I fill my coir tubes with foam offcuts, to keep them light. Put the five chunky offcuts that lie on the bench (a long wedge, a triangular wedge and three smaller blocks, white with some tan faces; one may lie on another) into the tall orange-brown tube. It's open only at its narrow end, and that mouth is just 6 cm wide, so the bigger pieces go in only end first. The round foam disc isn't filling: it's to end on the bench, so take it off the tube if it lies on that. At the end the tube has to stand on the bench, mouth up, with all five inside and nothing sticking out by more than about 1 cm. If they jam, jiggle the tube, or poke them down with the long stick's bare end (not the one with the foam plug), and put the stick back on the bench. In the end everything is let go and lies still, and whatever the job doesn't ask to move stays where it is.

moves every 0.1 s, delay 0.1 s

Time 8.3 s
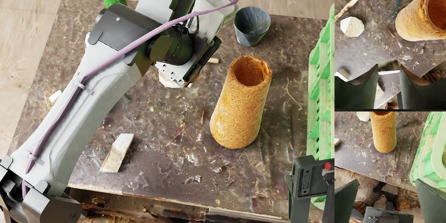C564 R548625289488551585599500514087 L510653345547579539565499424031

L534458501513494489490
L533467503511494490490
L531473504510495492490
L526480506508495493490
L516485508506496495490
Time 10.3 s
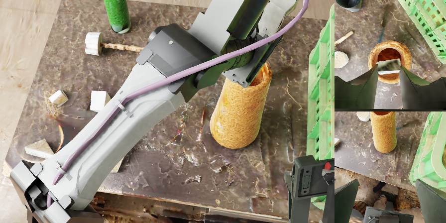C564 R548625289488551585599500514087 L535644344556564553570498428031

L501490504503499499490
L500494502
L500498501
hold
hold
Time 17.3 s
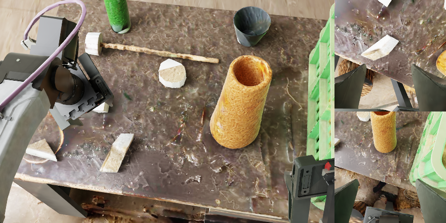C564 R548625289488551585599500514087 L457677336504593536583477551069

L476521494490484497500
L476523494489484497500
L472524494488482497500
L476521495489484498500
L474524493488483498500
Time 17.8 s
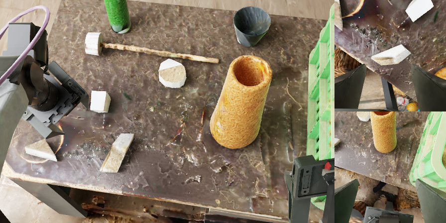C564 R548625289488551585599500514087 L444683335501596527568480571069

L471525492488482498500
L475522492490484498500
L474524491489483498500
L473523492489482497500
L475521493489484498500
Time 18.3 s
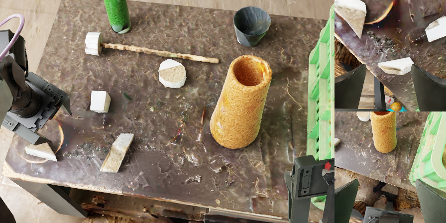C564 R548625289488551585599500514087 L434690333499598518552485584069

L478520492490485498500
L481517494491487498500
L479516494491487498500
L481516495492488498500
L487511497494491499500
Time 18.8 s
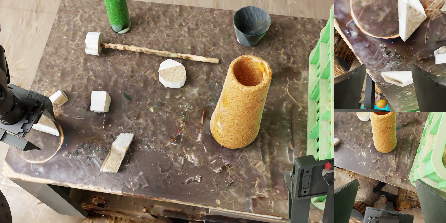C564 R548625289488551585599500514087 L426696332499600509537492593069

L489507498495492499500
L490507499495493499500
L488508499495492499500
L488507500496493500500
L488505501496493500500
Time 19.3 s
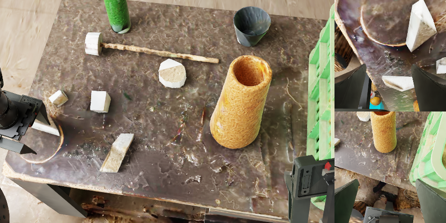C564 R548625289488551585599500514087 L422699330500600505530495595069

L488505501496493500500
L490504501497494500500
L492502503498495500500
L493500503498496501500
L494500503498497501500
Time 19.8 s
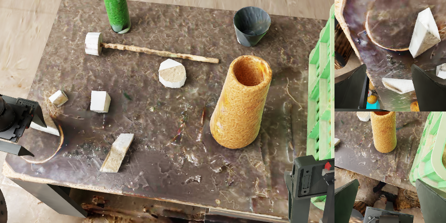C564 R548625289488551585599500514087 L420701330500600503526497596069

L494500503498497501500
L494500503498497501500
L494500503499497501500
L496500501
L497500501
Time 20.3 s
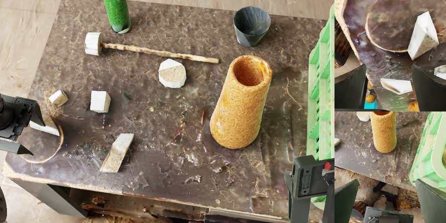C564 R548625289488551585599500514087 L419701330500600502524498597069

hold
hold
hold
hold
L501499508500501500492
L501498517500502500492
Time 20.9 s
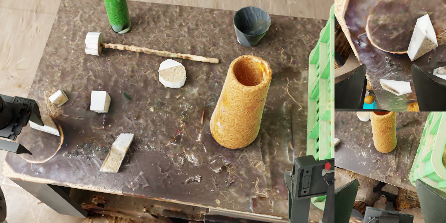C564 R548625289488551585599500514087 L419701331500600501523499597067

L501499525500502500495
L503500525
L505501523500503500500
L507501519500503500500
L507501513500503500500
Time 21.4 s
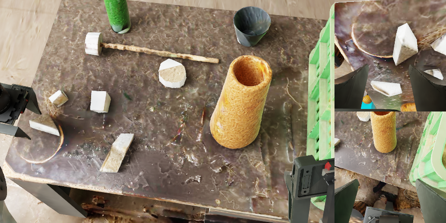C564 R548625289488551585599500514087 L417700340500600501523499597062

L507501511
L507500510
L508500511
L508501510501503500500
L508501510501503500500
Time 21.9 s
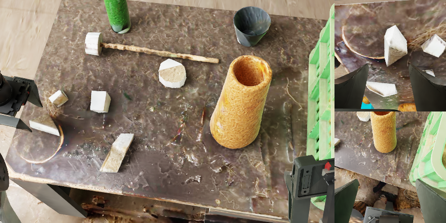C564 R548625289488551585599500514087 L417700344500600501524499597062

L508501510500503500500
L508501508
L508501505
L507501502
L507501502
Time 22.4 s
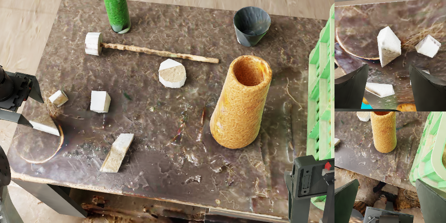C564 R548625289488551585599500514087 L417700346499600501525499597062

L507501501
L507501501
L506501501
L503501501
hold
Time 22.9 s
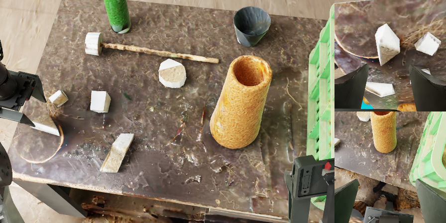C564 R548625289488551585599500514087 L418700347499600501526499596062

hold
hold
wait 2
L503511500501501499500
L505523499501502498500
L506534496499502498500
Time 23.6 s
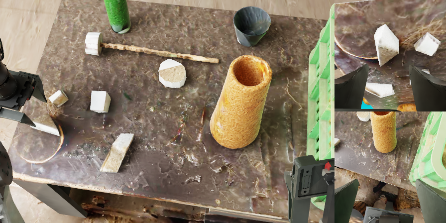C564 R548625289488551585599500514087 L418701348499600503526498596062

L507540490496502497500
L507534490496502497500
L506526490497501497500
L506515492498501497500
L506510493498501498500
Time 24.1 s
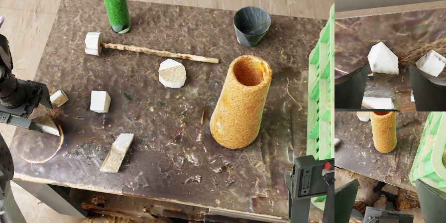C564 R548625289488551585599500514087 L419712348499600502527498596062

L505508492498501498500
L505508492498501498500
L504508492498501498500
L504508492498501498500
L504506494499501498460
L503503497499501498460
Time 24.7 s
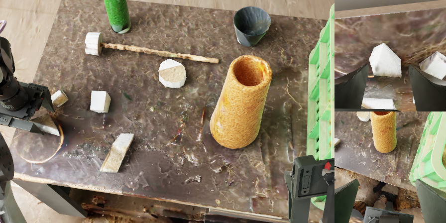C564 R548625289488551585599500514087 L420714347500600501527499596053

L502500499500501499460
L501500499500501499462
L500500499500500500463
L500500499500500500463
L501491499
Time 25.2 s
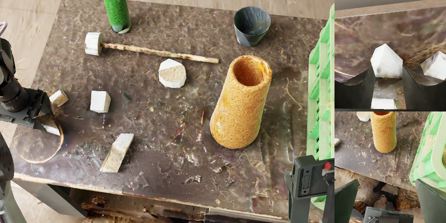C564 R548625289488551585599500514087 L420714346501600501528499596038

L502482499500501500490
L510472502505505502490
L516462507511509505490
L525454510517513508490
L528451509520515509490
L528454506520516510490
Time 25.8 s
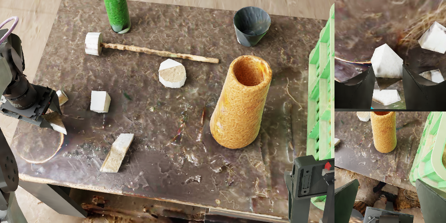C564 R548625289488551585599500514087 L428707346500600508538493592038

L527459503519516511490
L526460501518516511490
L526460500518515511490
L525459500519515511490
L525459500520515511490
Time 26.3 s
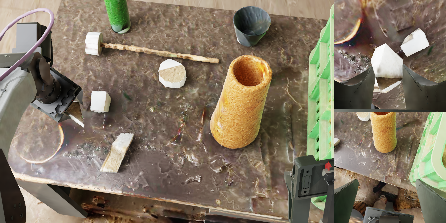C564 R548625289488551585599500514087 L443694347495595531560478577038

L525459499520515511490
L525460498520514511490
L524460498520514511490
L524460498520514511490
L523460498520514511490
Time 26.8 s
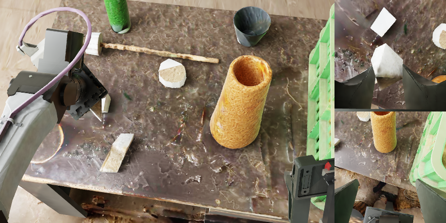C564 R548625289488551585599500514087 L457682347496583555579469553038

L524461497520513511490
L524461497520513510490
L524460497520513510490
L523460496521513510490
L524460495521513510490
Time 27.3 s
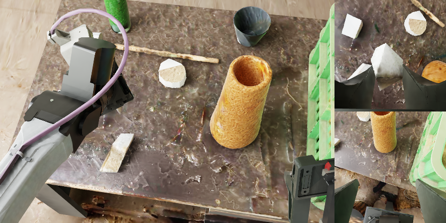C564 R548625289488551585599500514087 L472670346504567574591467525038

L523460494521513510490
L524460494521512510490
L523460494520512510490
L524460493520512510490
L524460493521512510490
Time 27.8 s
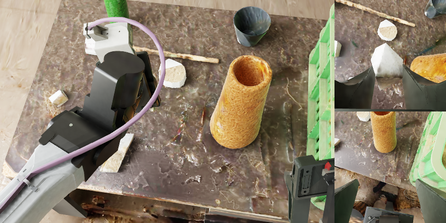C564 R548625289488551585599500514087 L487658344517548586596474496038

L524459492521512510490
L523460491521512510490
L524460491521512510490
L524460490521512510490
L525460490521512509490
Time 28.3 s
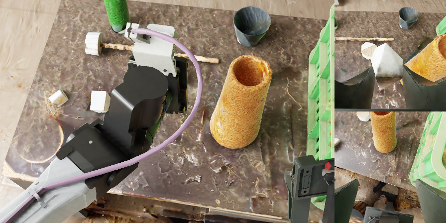C564 R548625289488551585599500514087 L502646341532527591595488470038

L521464492519511508490
L518469493517509508490
L510479496511505506490
L505486498506503504490
L500489500504501501490
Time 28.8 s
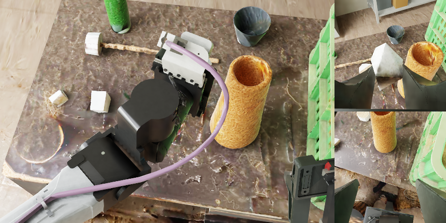C564 R548625289488551585599500514087 L511637339543512590590505457038

L500488500
L500488500
L500489500
L500489500
L500490500
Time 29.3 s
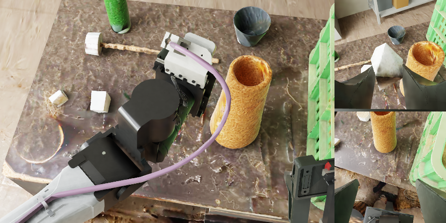C564 R548625289488551585599500514087 L511637339543512590590507456038

L500491500
L500491500
L500492499
L499492499
L499492499
L499493499
L499495499
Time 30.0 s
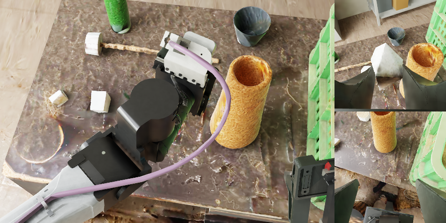C564 R548625289488551585599500514087 L511636339543511590590507456038

L499496499
L499497499
L500498500
L500499500
hold
